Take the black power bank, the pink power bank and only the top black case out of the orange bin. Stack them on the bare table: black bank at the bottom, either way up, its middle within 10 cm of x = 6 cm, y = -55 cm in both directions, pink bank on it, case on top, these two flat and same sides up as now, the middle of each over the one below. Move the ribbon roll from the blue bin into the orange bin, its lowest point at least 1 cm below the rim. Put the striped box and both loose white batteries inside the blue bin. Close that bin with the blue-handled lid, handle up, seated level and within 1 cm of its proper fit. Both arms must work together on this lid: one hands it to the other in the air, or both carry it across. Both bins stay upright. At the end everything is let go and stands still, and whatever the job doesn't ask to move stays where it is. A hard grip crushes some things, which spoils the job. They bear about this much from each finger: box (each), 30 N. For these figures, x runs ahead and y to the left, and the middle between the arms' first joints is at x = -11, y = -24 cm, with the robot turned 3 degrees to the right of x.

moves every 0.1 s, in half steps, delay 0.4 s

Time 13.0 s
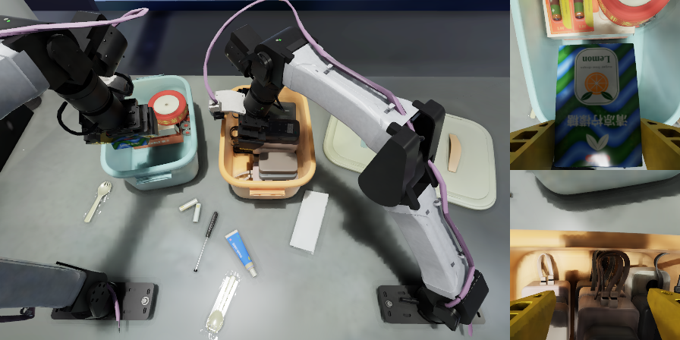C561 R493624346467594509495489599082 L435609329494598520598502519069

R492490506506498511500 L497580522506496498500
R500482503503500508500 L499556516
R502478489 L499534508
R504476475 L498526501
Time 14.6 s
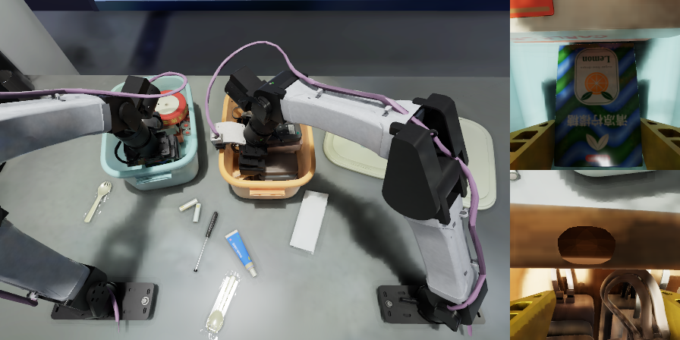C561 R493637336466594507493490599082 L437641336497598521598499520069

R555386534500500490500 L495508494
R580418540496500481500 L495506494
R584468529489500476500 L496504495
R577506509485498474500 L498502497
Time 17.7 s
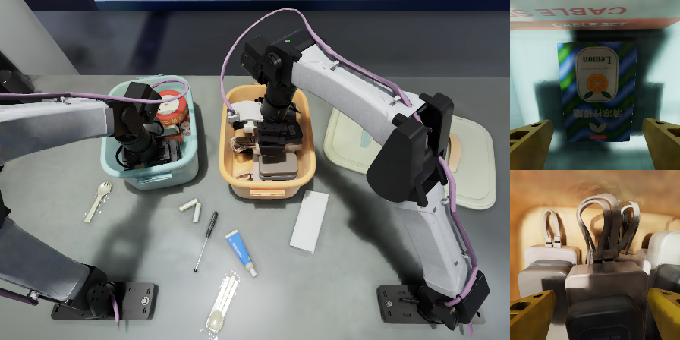C561 R506629344480598501490497599082 L435644334495598518598501521081

R505500494
R505504494
R504504495
R504504495
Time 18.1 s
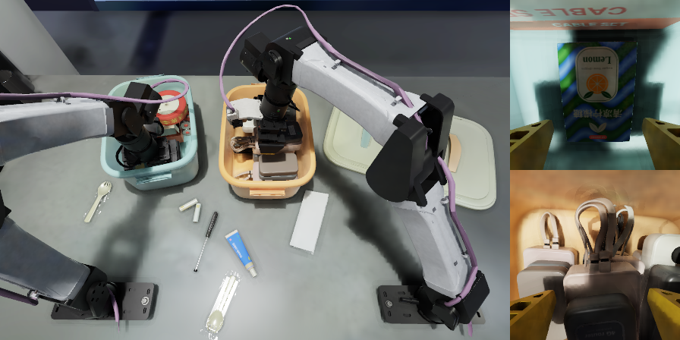C561 R505627345479598502490496599082 L435644334495598518598501521081

R502502496
R502502496
hold
hold
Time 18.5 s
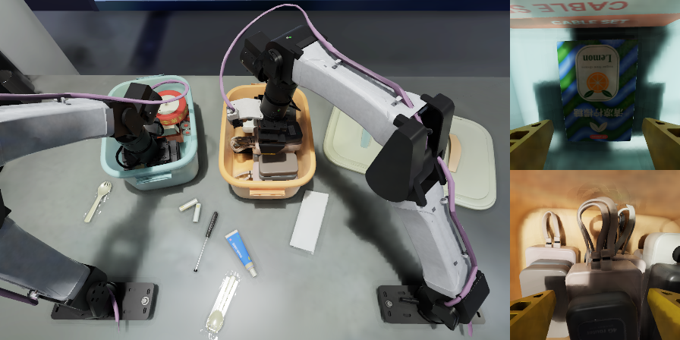C561 R506627344479598502490496599082 L435644333495598518598502520081

hold
R497506500504500505500 L501482502500498500495
R495510504507498510500 L501464502500498500495
R492506506510498513500 L501426502500498500494
R492510506508498511500 L501390504503498500494
R492514506506498508500 L501350502504498499494
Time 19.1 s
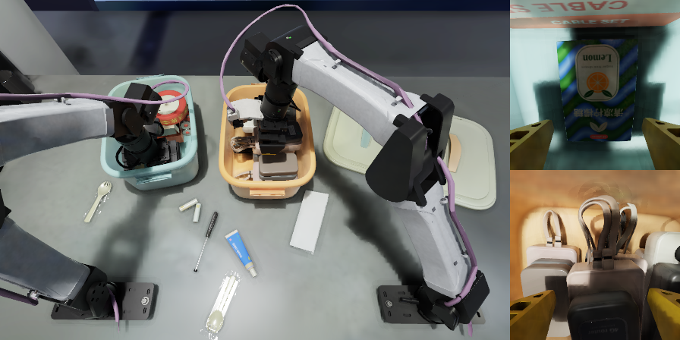C561 R506628344480598501490497599082 L435644333495598518598502520080

R492518506502498506500 L501334492502498499494
R492518506 L517346460507494502500
R494516502 L535366426512488506500
R496518501 L552414403535474514500
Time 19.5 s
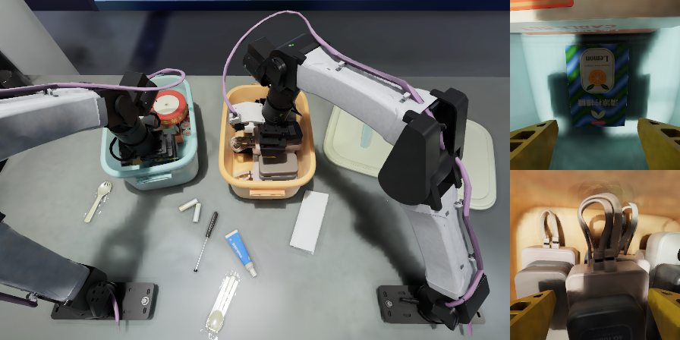C561 R506629344477597504490493599082 L436635335495598519598501520071

R496518501 L556446405559460518500
R496518501500498503460 L546480418576448525500
R496518501500498503460 L538490441588438527500
R498516494496498501460 L534506465581438521500
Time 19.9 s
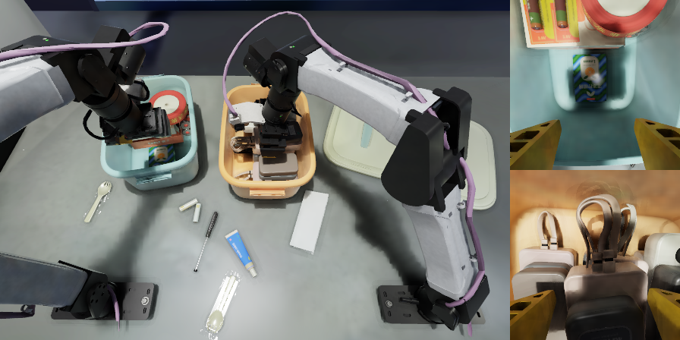C561 R506629344477597505490492599082 L441611331495596528598500520067

R499514496496498501460 L530520473575444516500
R502516496496498498460 L514564485554456509500
R502516496496498498460 L500600493538468504500
R500500500500500500460 L500500500500500500500
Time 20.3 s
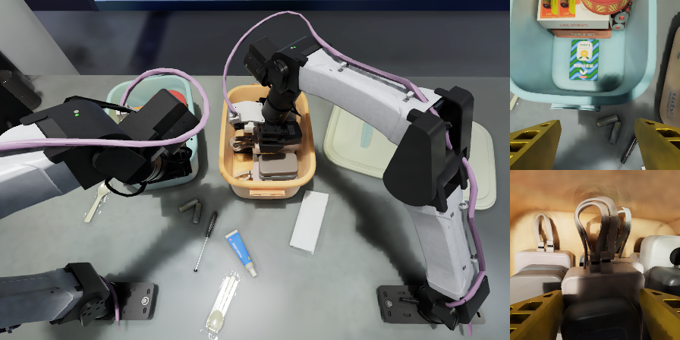C561 R505629345475596507490490599064 L453610313479582553595506529067

L500500500500500500500
L508476504
L494502495
L492506496500500507500
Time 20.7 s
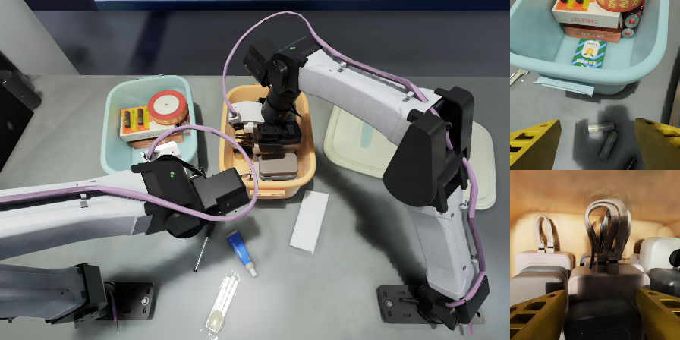C561 R505629345474596507490490599062 L457622308462568563589508545067

L495504496
L495502496
L496502498
hold
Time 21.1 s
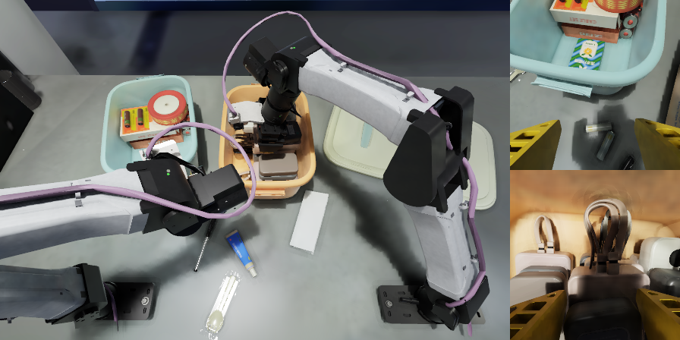C561 R505629345474596507490490599062 L457620308465569563590505544067

L496500501
L496498501
L496496501
L494498499
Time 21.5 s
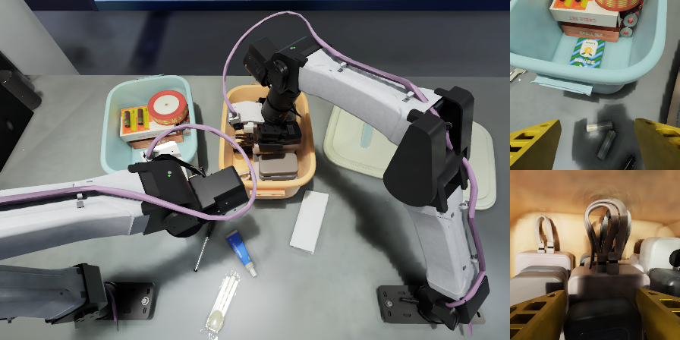C561 R505629345474596507490490599062 L457621308465569563590506544067

L497498500
hold
hold
hold
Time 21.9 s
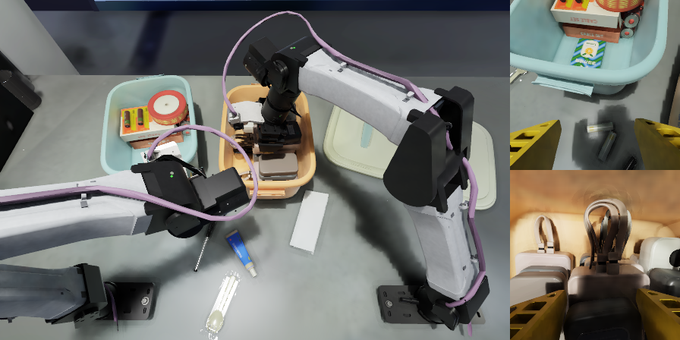C561 R505629345474596507490490599062 L457621308464568563589507544067

hold
R499500498500500500514 L501516502500498497500
R499500498500500500511 L501532502505496496500
R500500500500500500510 L502558506510492493500
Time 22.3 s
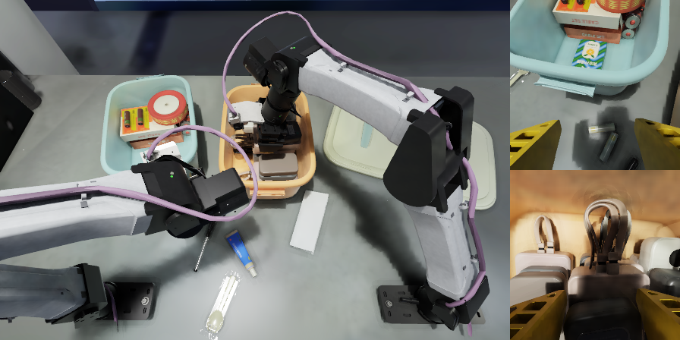C561 R505629345474596507490490599062 L457621308463568564589507544067

L507576510517488490500
L512566513518490487500
L519550516518492484500
R494486499500500500511 L522522516514494482500
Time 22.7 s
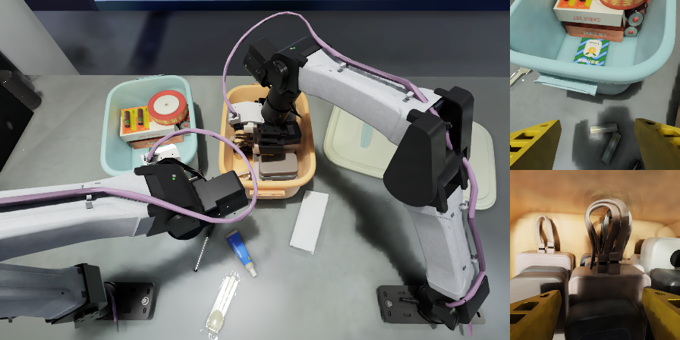C561 R505629345474596507490490599072 L456624307462567563589508545067

R490474497498500501511 L520508513511496484500
R477472492495502506506 L514502509507498490500
R460470487493504510500 L509502506505500494500
R450470480488504514500 L506502505504500495500
